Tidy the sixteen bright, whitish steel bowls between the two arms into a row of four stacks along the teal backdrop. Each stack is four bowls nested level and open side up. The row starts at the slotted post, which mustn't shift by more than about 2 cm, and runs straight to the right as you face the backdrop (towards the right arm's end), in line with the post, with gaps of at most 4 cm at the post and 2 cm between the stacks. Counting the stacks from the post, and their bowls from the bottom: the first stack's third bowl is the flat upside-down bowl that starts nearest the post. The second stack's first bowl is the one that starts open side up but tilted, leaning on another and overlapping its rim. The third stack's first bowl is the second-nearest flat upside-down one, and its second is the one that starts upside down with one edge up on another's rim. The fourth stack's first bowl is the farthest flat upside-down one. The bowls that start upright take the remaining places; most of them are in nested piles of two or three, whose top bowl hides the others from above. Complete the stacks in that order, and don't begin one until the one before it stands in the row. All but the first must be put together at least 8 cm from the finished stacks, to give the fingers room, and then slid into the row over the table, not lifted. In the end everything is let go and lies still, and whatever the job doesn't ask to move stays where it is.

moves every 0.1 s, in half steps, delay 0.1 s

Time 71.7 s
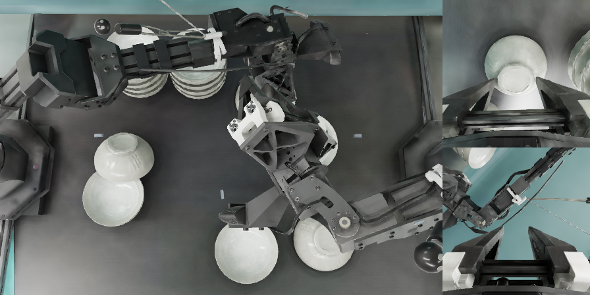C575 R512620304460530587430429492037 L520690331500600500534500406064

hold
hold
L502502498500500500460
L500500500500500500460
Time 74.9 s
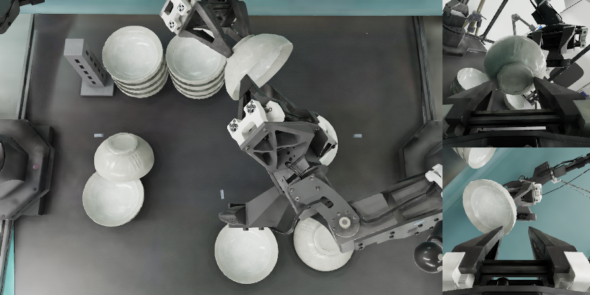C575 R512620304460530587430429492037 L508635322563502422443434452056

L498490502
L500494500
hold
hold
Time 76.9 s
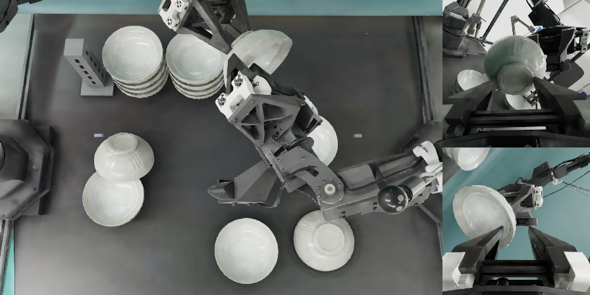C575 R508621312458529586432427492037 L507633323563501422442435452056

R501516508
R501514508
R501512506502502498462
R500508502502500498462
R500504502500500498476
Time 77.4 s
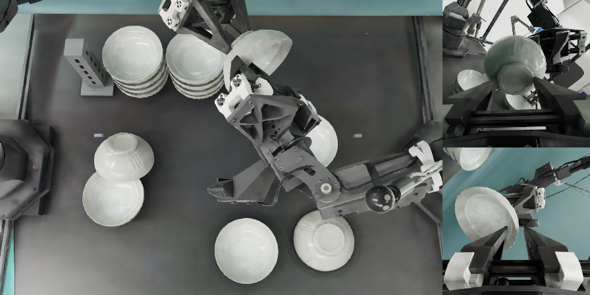C575 R508622313458529586432427492023 L507633323563501422442435452056

R500500502500500500491
R500502502500500500491 L500500500500498500514
R500500500500500500491 L500500500500498500509
R508500488497500496491 L492500510498500502508
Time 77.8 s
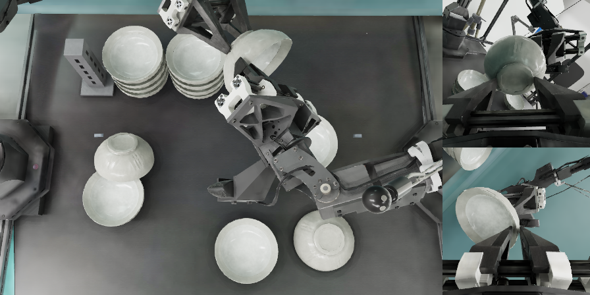C575 R508623313458529586431428491009 L508633323563501423442435452059

R517498479497502494491 L481500520
R534524488487508474491 L448516527513502504500
R552548505478516455491 L422534530525504506500
R559574534465522441491 L395566502550512510500
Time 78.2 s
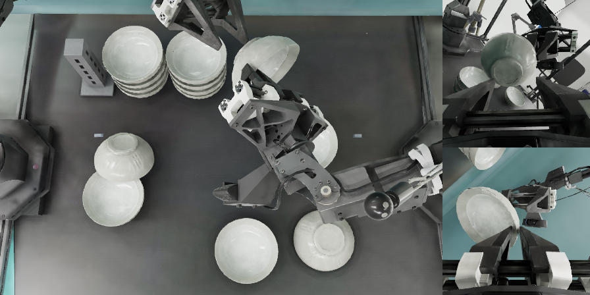C575 R512627312465537586423436497009 L503634326562505422442437449064

R559592561456526433491 L381590472568520515500
R560604577444528433491 L379604448576534515500
R558608579436528436491 L382608439576544515500
R555606574428524446491 L388608438569556514500
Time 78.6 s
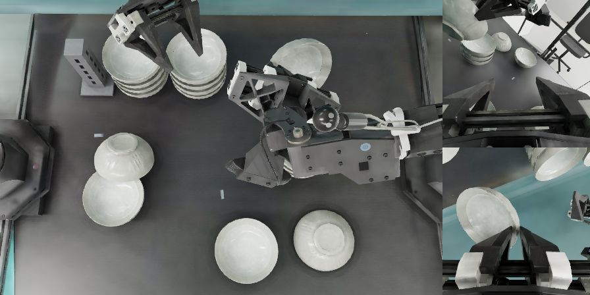C575 R523644322500567574405476521009 L483648323551540424436459435064

R553608570421522453491 L392604438565564513500
R550606568415522466491 L396602441557570514500
R550606568410524473491 L397598447553574513500
R543594560414520486491 L411584453543572515500
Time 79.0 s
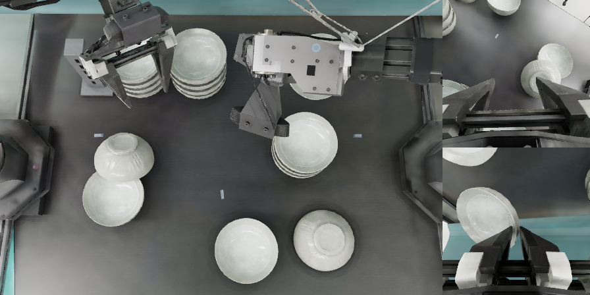C575 R532661334529587541407515535009 L468662315525568432418478448064

R537580550422520497491 L420574459535566514500
R522554533444514506491 L440556472522548512500
R509534519461508507491 L458542481512534510500
R498512502479502506491 L474528488504518510500
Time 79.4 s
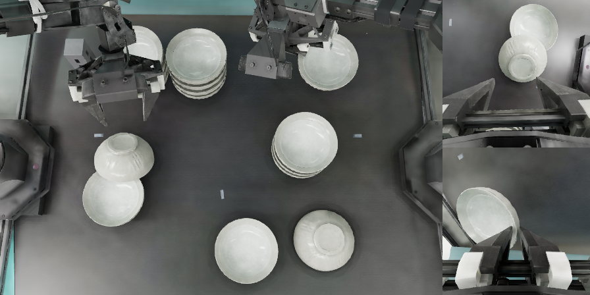C575 R541677346538592492414538534009 L455673309497584446403484480064

R490500492489498506491 L483520493501508508500
R488492492495498505491 L484518493499504508500
R489490494497498505491 L486514492499502508500
R491490493 L488514492499502506500
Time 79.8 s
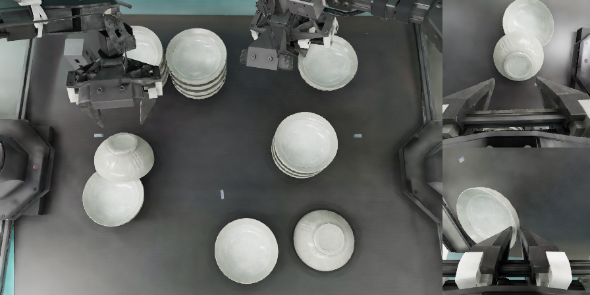C575 R541679346537592487414539533009 L454674309493585448403483485064

R491490495 L488514492497502507500
R493490493 L493512495499502506500
R495494497 L493508497
R495492497 L496506499
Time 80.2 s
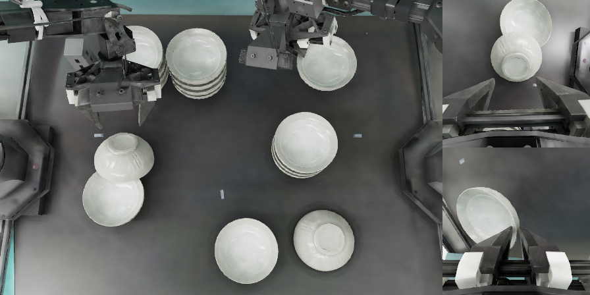C575 R541679346536592486414539532009 L453675308492585449403482486064

R496494499 L497506496
R500496498 L498504498
hold
hold
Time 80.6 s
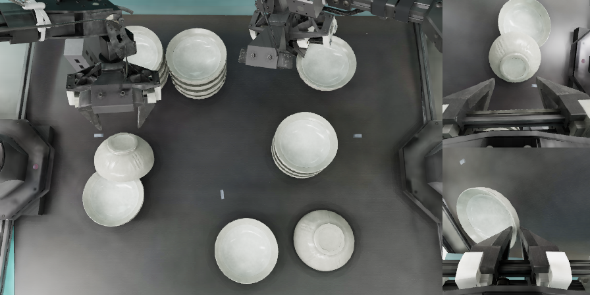C575 R540678346536592485414539532009 L453675308490585448403480486064

hold
hold
hold
hold
hold
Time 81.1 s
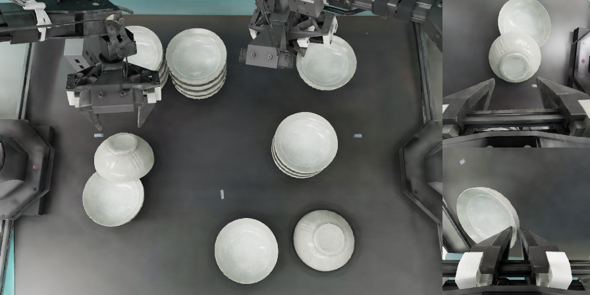C575 R540678346535592486413538532009 L453675308490585448403480486064

hold
R498512500 L499508496
R498524500 L499516492
R498546500 L497534480
R502570498 L497548468
R503572495 L497544470
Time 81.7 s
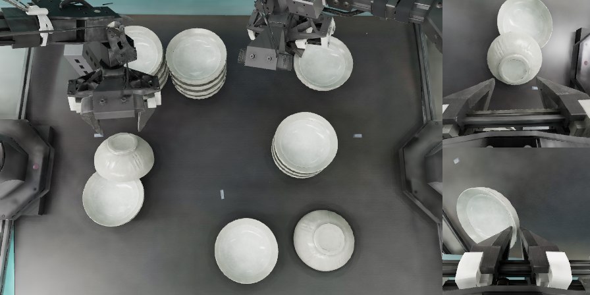C575 R539681346533593487412536532009 L452679306490585448403480485064

R505558495 L496534476
R506538497 L498518488
R506526497 L501508494
R508520497
